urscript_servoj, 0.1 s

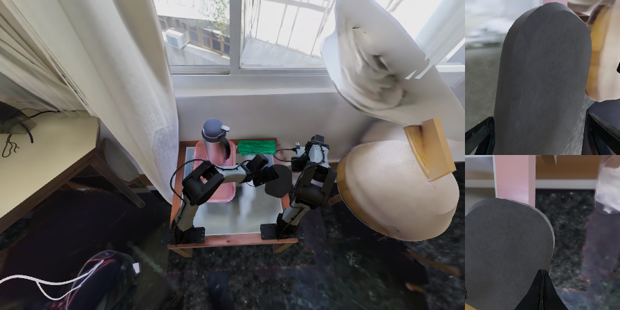R joints -27 95 65 -56 -14 -27, 288 -332 74, 18 19 -97, 2 -98 -18, 0. L joints -54 116 69 -2 17 -64, 254 -207 42, 13 -68 -72, 1 -72 69, 81. Camera -194 12 984, 54 -3 -84, -5 -100 0
servoj([-0.4767, 1.6502, 1.1331, -0.9734, -0.2492, -0.4732]) # right
rq_move(255) # right
servoj([-0.9441, 2.0253, 1.2084, -0.0343, 0.3028, -1.1176]) # left
rq_move(46) # left

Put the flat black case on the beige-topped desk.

servoj([-0.4755, 1.6501, 1.1290, -0.9897, -0.2589, -0.4779]) # right
servoj([-0.9480, 2.0249, 1.2164, -0.0360, 0.3059, -1.1148]) # left
rq_move(47) # left
